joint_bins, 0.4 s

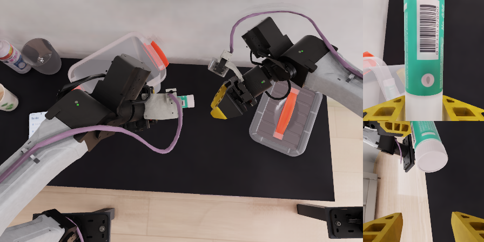R joints 39 127 108 -52 -61 -6, 282 15 173, -43 78 -46, 60 -13 -79, 46. L joints -36 88 71 -45 4 51, 295 168 169, 33 -34 -88, -94 -8 -32, 26. Camera 109 102 771, 23 -1 -97, -2 -100 0

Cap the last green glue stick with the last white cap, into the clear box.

124 125 132 105 146 136 127 163 149 165 90 145 129 0
